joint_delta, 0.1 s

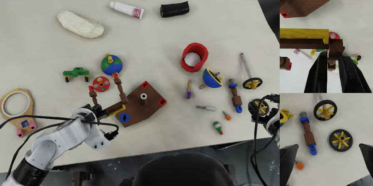R joints 7 -53 -46 -26 101 71 -44, 230 -343 109, 69 -26 -68, -37 -93 -1, 82. L joints -35 72 -10 -28 36 -28 -70, 285 152 118, 54 -20 -82, -22 91 -36, 14. Camera 94 49 686, 37 -5 -93, -13 -99 0

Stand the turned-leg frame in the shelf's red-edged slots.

L490475509471438550479486
